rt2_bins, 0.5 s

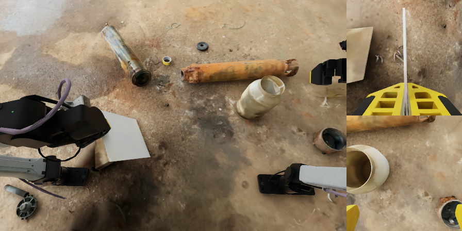R 275 -478 308, 45 0 -89, 0 -100 0, 94. L 126 215 228, 46 -17 -87, 41 -83 38, 1. Camera -83 -16 744, 45 3 -89, 4 -100 -1

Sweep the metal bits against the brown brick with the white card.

0 128 128 128 128 128 128 0 118 163 128 130 128 113 255
